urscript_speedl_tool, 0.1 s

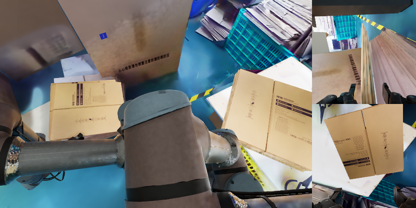R 555 312 206, 32 87 38, -79 3 61, 88. L -456 883 215, 54 25 81, -27 96 -12, 49. Camera 756, 0 90 44, 100 0 0

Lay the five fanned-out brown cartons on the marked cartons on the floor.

speedl(in_tool([0.000, 0.000, 0.000, 0.00, 0.00, 0.00]), a=5) # right
rq_move(0) # right
speedl(in_tool([0.061, -0.046, -0.119, 0.00, 0.00, 0.00]), a=5) # left
rq_move(114) # left
